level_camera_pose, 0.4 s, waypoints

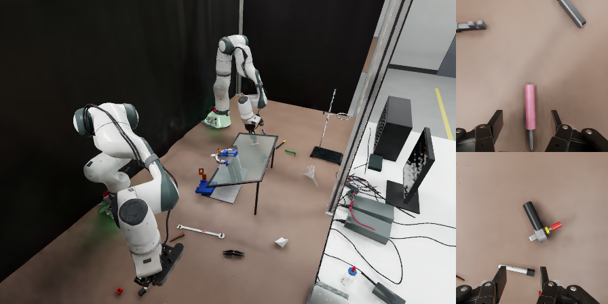R -235 842 448, -1 100 7, -46 5 -89, 45. L 191 1075 1603, 26 96 6, 23 0 -97, 62. Camera 1122, 0 60 80, 100 0 0
R441711362499600507454505411045 L548769651526596506523500403062

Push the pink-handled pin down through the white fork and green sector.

R441711362499600506454505411044 L550775650525597507525500403062
